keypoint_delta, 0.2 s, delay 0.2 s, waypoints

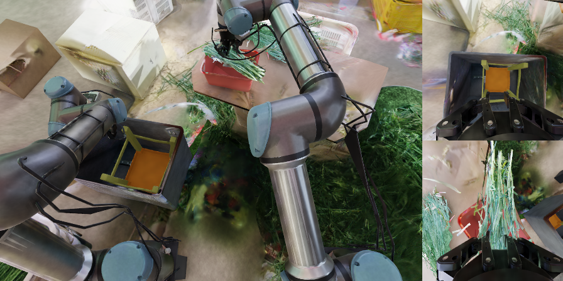R -7 794 784, 0 100 0, -78 0 -62, 35. L -511 875 499, 4 100 2, 98 -4 -20, 40. Camera 935, -10 89 45, 99 11 0

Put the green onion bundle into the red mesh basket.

R503575499496501496502501503 L577462531500499519506500490
